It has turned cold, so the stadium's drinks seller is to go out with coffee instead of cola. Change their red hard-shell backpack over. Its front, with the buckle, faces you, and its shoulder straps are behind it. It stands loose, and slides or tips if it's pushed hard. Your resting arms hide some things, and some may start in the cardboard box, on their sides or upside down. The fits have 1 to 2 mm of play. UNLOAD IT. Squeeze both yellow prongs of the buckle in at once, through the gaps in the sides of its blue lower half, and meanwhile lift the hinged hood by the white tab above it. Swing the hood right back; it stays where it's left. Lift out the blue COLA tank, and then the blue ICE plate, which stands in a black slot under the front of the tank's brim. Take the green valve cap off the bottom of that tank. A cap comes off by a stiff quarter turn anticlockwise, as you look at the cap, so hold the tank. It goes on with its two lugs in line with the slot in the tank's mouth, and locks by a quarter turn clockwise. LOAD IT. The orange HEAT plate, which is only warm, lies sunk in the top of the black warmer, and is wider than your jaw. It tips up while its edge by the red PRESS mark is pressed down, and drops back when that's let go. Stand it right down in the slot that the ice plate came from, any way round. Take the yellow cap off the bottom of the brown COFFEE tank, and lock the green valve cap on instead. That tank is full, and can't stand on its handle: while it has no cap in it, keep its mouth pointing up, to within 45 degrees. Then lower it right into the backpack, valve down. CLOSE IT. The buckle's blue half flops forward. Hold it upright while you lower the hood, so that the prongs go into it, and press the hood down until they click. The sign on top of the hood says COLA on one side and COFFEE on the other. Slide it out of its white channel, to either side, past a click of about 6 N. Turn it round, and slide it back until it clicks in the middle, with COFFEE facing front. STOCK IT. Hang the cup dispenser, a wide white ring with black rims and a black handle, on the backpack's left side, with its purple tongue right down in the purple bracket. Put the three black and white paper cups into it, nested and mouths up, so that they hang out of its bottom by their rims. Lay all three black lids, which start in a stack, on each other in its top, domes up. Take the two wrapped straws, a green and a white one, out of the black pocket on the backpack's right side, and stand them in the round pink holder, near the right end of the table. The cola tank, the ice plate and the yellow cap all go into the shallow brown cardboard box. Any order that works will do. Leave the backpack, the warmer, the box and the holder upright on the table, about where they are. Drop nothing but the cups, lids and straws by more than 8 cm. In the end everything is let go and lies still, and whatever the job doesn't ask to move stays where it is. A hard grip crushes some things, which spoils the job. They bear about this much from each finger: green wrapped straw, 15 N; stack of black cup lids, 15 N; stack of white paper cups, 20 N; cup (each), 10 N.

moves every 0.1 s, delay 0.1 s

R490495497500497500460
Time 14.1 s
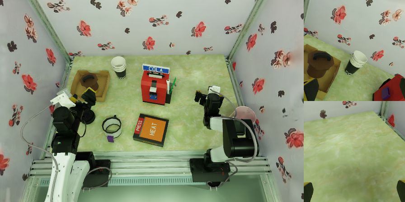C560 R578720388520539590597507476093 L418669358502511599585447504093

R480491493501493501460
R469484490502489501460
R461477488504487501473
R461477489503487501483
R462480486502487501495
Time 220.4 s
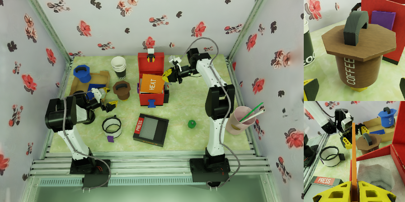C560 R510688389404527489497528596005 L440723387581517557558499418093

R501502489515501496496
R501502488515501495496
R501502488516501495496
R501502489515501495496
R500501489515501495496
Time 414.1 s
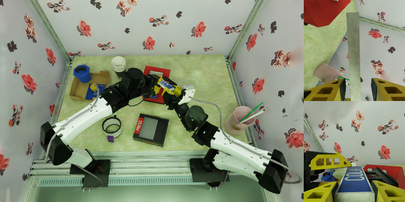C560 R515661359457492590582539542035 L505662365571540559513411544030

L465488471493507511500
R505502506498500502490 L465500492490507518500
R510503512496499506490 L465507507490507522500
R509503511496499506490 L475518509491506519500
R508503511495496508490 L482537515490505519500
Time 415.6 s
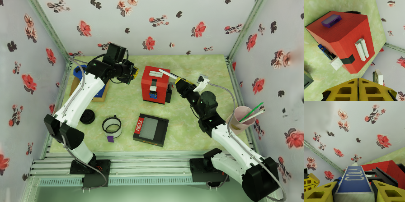C560 R528667375454499589559575532035 L478671385544574551540433562000

R498483509495487514490 L512522537502497502500
R499485510494486514490 L518528529506496502500
R499484510494485515490 L524534520511494503500
R500480508496487514490 L524536513511493504500
R501477508495486516490 L519532506508495502500
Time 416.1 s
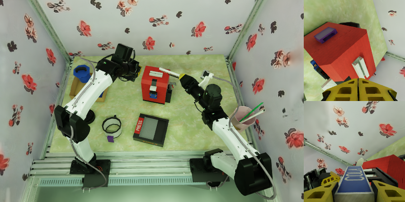C560 R532669381445504583541588523035 L485684393538574556543433560000

R502475509495484517490 L508517509507495499500
R507474512493484518490 L500518510506495498500
R508475511493483518490 L498524505504496498500
R508475508492482518490 L497525500503497499500
R509476507492482518490 L497519497503497498500
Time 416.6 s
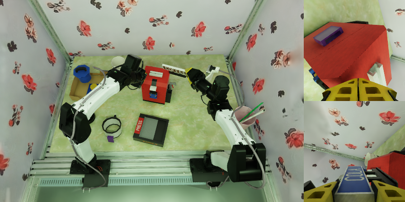C560 R538668387436504577520597511035 L487692394537572559542430558000

R512480507491482517490 L496518495502497498500
R514485507490482516490 L495524493500497500500
R508496505494485513490 L495524493499497501500
R501503503498488509490 L495524493497497502500
R496505500502490506490 L495524493496498503500
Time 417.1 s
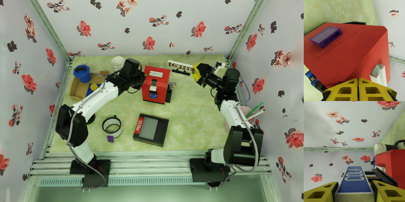C560 R545669392426502567498600496035 L487692394540566564538425554000

R497507500503492504490 L495524493495498503500
R498508500503494503490 L495524493495498503500
R498507500504496503490 L495524493495498503500
R498505499504497502490 L495524493495498504500
R498504499505498502490 L495524493494498504500
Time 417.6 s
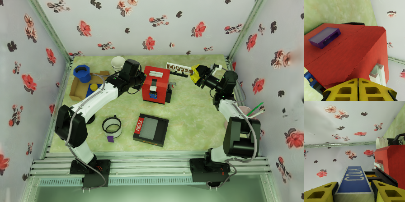C560 R544674392424498564493600495035 L487692394540565565537424553000

R498503499505498501490 L495524493493499504500
R497505499504498501490 L495524493493499504500
R497505500504498501490 L495524493493499504500
R497502500503498501490 L495524493493499504500
R498500500503498500490 L495523493493499504500
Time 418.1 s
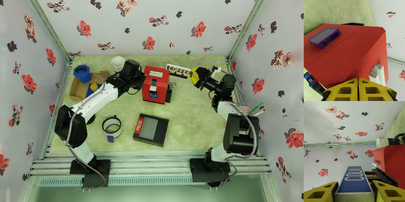C560 R544676392424496564491600496035 L487692394539564566537423553000

R499498499503498500490 L495523493493499505500
R499499499503498499490 L495523493493500505500
L495524493493500505500
R498501500 L495523493493500504500
L495523493493500504500
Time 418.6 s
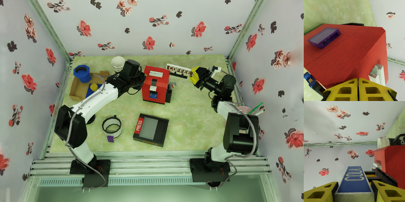C560 R544676392423495564491600498035 L487692394539564566537423553000

L495523493493500505500
L495523493493500505500
R499498500 L495523493493500505500
R500498500 L495523493493500505500
L495523493493500505500
